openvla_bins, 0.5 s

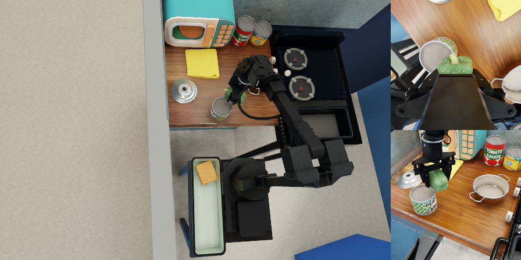R 121 -107 678, -14 32 94, 49 -80 35, 44. Camera 770, 13 -24 -96

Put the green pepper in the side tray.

97 178 115 129 144 121 0
